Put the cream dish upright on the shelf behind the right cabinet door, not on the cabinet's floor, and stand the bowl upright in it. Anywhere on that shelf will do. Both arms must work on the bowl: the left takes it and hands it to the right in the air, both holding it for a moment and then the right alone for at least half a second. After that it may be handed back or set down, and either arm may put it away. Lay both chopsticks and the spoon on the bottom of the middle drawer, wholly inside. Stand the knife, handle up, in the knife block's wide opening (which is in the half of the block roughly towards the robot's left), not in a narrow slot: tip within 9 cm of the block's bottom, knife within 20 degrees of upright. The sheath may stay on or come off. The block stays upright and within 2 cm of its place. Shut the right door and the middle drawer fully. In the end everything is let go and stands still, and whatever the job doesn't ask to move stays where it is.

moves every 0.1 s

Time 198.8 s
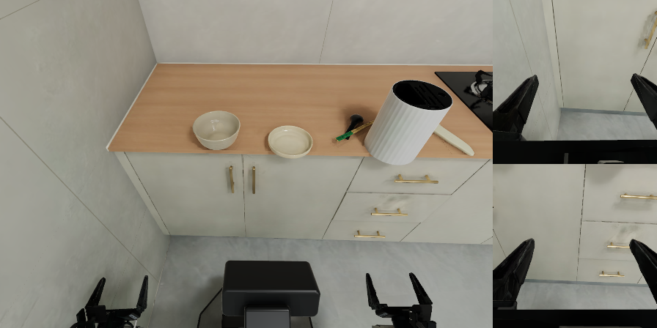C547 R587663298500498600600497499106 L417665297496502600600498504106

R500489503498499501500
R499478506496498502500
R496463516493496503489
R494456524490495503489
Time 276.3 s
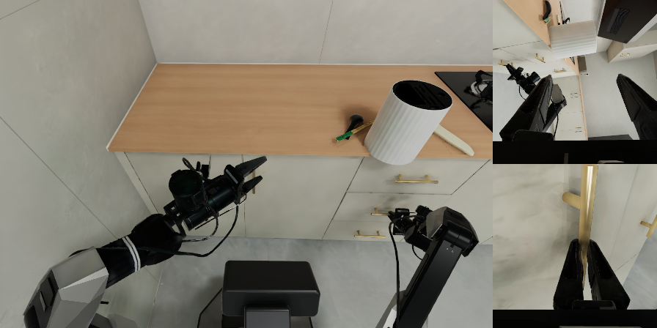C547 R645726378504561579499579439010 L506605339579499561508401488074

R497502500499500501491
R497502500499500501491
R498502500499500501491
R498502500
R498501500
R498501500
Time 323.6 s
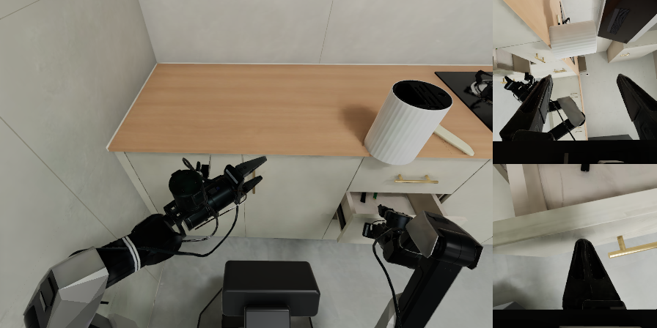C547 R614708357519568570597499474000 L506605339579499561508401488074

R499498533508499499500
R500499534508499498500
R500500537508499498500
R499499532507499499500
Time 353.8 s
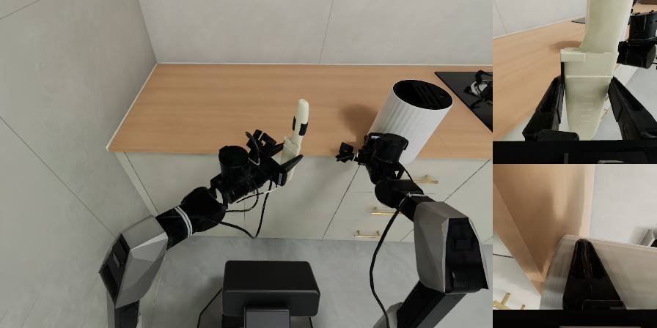C547 R591630393519520596504402520000 L526606354580500561561500420048

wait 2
R490497494
R480495488
R470490481501498503514
R466487477502496506507
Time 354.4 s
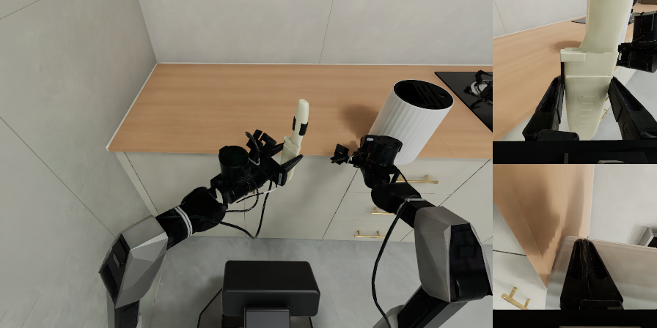C547 R586628388520521596506402520006 L526606354580500561561500420048

R472487479502496505500
R477485476504494508500
R479484472506492513506
R484486477505493510506
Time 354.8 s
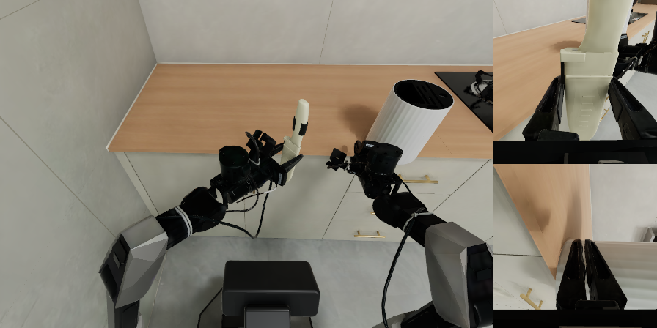C547 R578624379512518598517403516008 L526606354580500561561500420048

R485483475506493511512
R482483472507492514509
R484487477505493510506
R484484476505493510509
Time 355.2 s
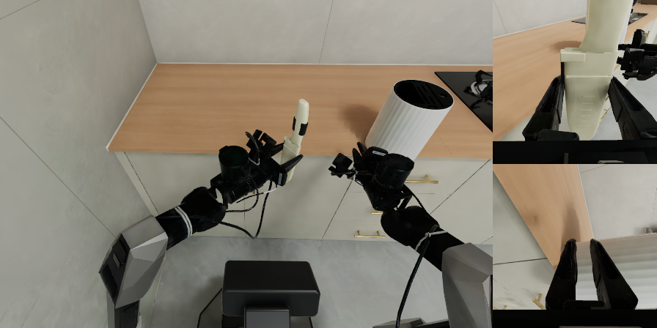C547 R574619371502513599530405511020 L526606354580500561561500420048

R482483472506492514508
R484487477505493510505
R484484476506493511509
R481483473505491515508
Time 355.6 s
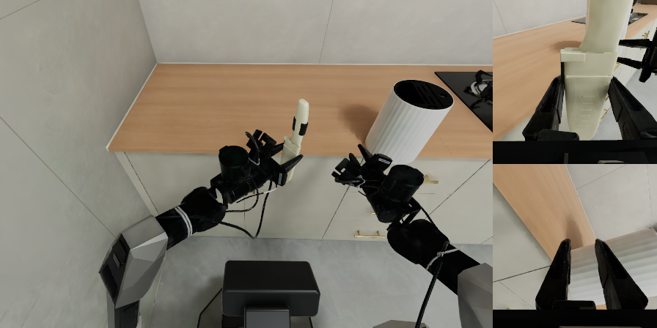C547 R568615362493506600545411509031 L526606354580500561561500420048

R485488479504493510505
R486485479504493510507
R482486477503490515506
R479484476502488517508
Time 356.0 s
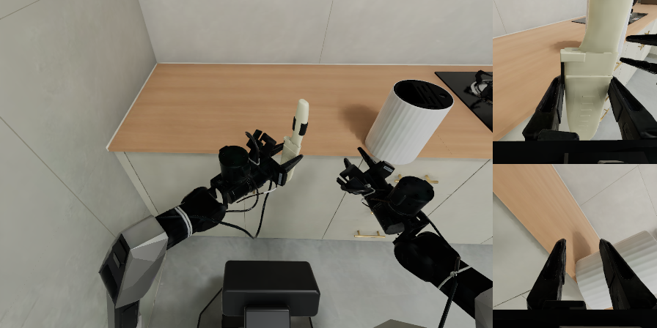C547 R563610354483500599560421510040 L526606354580500561561500420048

R480483478502489517505
R480484482500489517506
R480486484499488517500
R481487486499488516506
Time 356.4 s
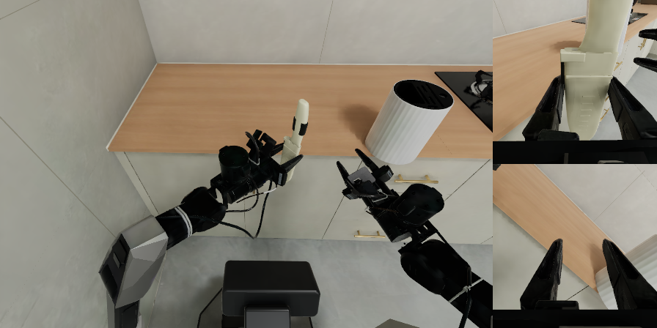C547 R556606348470495595575437520047 L526606354580500561561500420048

R482486486499488516500
R482486486498488517506
R482484486499488517500
R481484486499488516505
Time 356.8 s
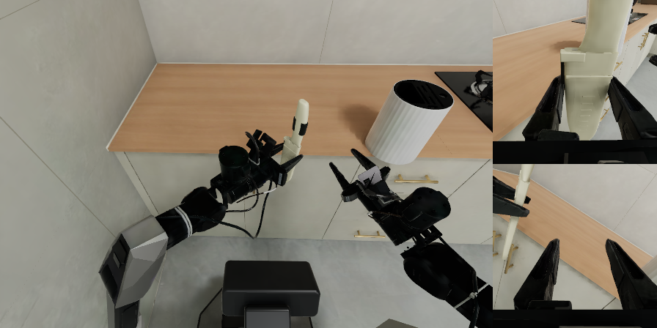C547 R550601344459489590584457533053 L526606354580500561561500420048

R481486486499488516500
R481486486499488517505
R482486486499488517500
R481489486498488516506
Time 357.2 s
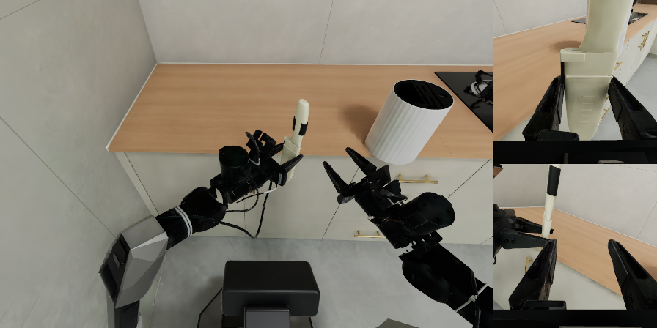C547 R544595339450479584586479546059 L526606354580500561561500420048

R481489486498488516500
R479488490498488515505
R477488494499488514500
R478492504499492508500
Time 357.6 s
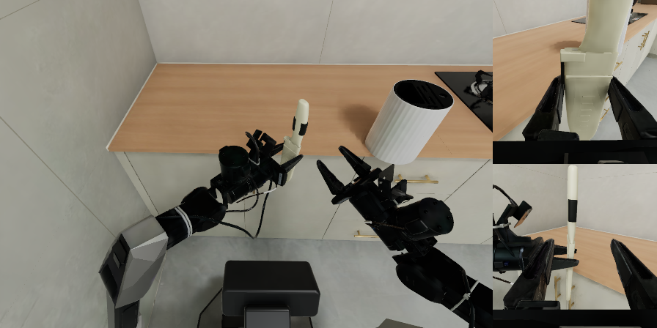C547 R538590336445469578582497557064 L526606354580500561561500420048

R481497510499495503500
R484498511499497501500
R487498509
R489498507
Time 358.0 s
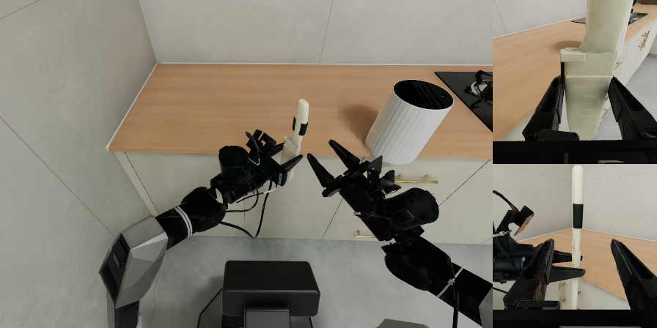C547 R534589339444469577581499559064 L526606354580500561561500420048

R490498506
R490498506499498501500
R490498505
R490499505
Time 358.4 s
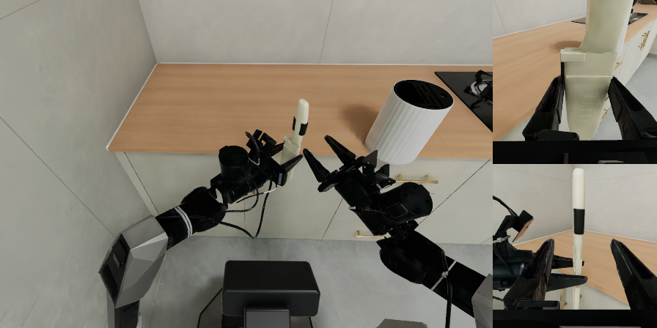C547 R532588341444468576581500559064 L526606354580500561561500420048

R492500503
R494501502
R496500500
R496500500
R496500500
R496500500
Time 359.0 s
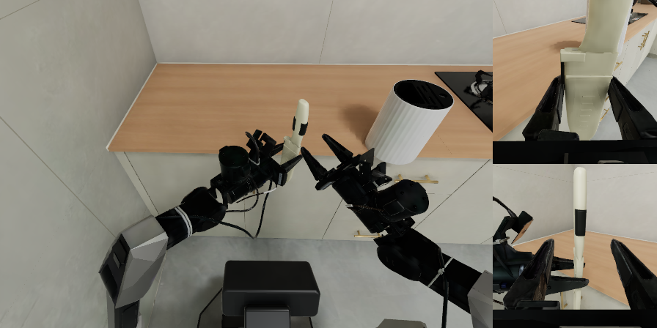C547 R531588342444469576580500560064 L526606354580500561561500420048

R497501500
hold
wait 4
R495497506500500500492
R490495512500500500492
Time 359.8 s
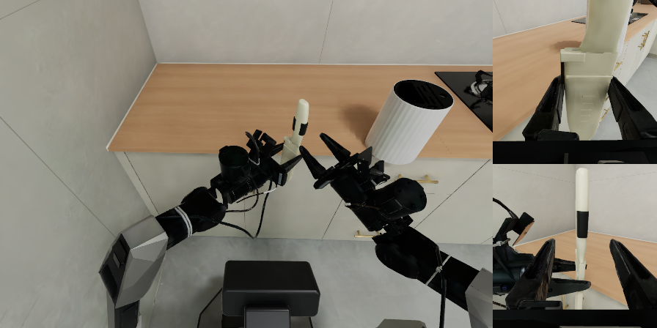C547 R530587343443468576580500560060 L526606354580500561561500420048

R487495516500500500489
R488497516500500499493
R490497514
R494498510
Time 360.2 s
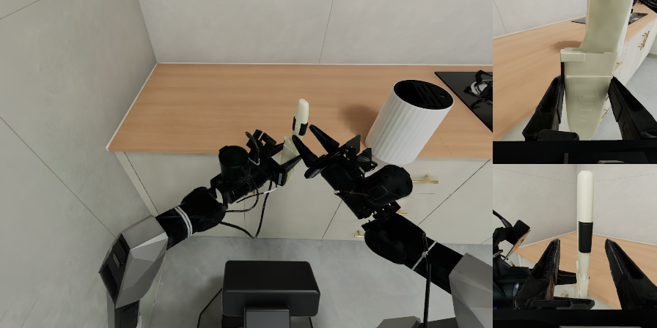C547 R526585348442468575579500561051 L526606354580500561561500420048

R495498508
R495498507
R496498507
R496498507
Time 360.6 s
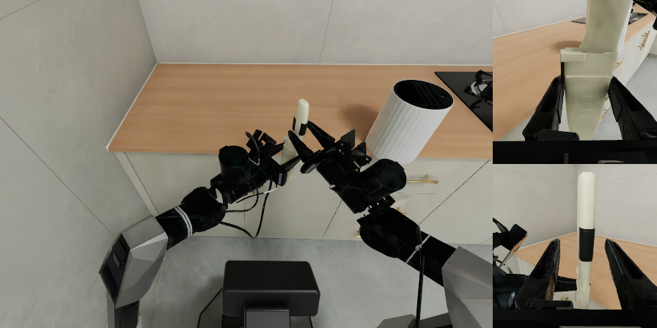C547 R524584351442468575579500561051 L526606354580500561561500420048

R496498507
R496498507
R498499504500501500460
R499500502500501500460
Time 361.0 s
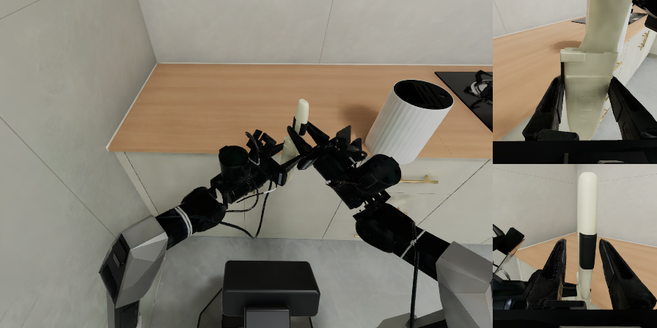C547 R523584352442468575579500561029 L526606354580500561561500420048

R500500500500500500462
R501499500500500500481
R500499499500500499485
R500499499500500499485
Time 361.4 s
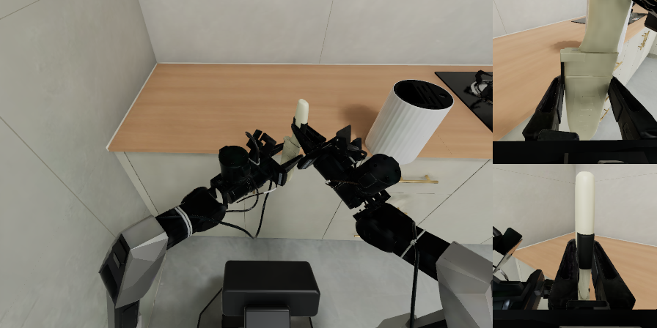C547 R523584353443469576580501560016 L526606354580500560560500420048

R500499499500500500485
hold
hold
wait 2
L500500500500500501523
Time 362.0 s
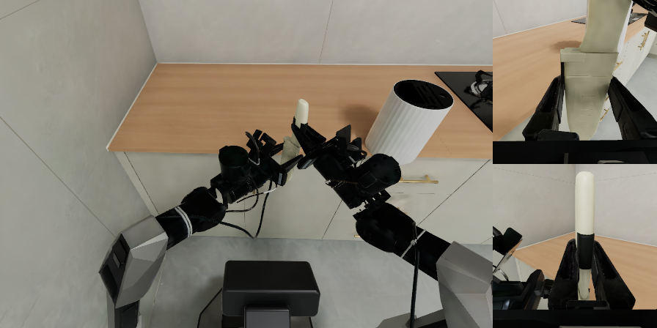C547 R523584353443469576580501560016 L526606354580500560560500420049

L500500500500500501523
L500500500500500500519
R502498501 L500502501
R502498501 L500502500
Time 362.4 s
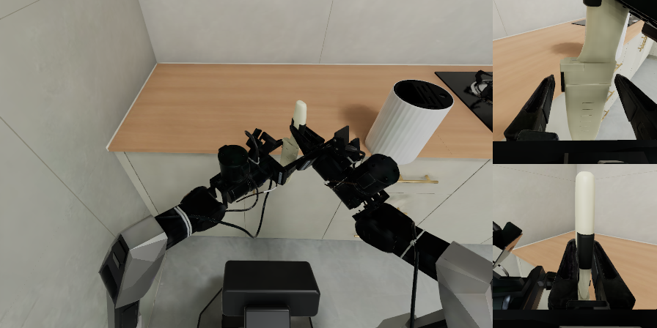C547 R522584353442470576580501560016 L526605354580499560560500420069

R502498501 L500502500
hold
L493501494
L485501488
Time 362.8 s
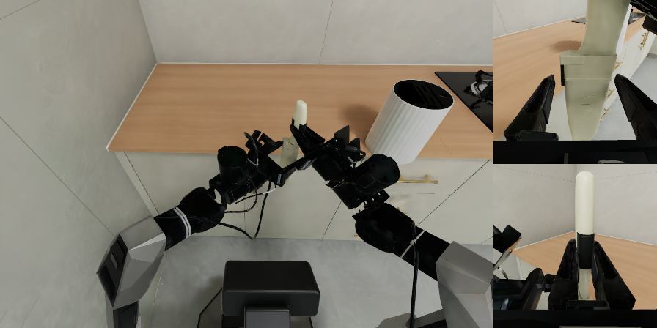C547 R522584353443470576580501560016 L524606353580501561561500420069

L476498481
L470496477
L474497480
R507491500 L474498480
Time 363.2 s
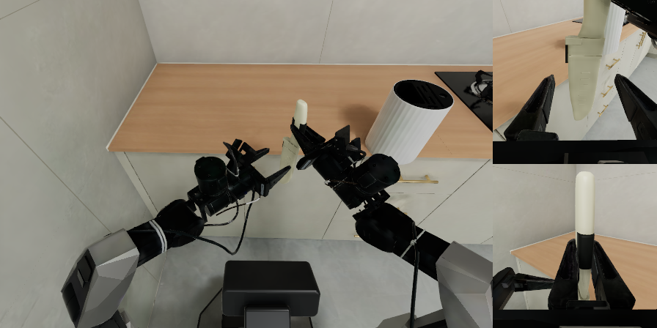C547 R523584353442470576580500560016 L515605346579500561561500421069

R513483499 L472499478
R513481498 L478500482
R519476497503502502490 L489497490
R523473497503503501490 L498499497
